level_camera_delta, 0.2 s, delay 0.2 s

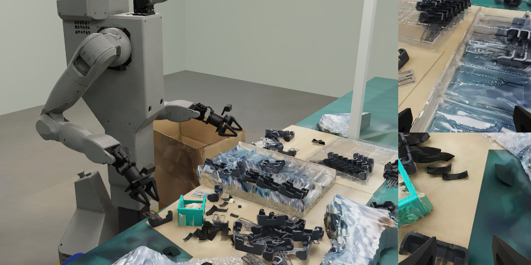R -172 799 1458, 62 63 -47, -60 -1 -80, 49. L 184 736 2031, 87 38 -31, -34 1 -94, 89. Camera 909, 0 34 94, 100 0 0

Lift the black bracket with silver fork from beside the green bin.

R495517519502517500501 L500500500500500500501
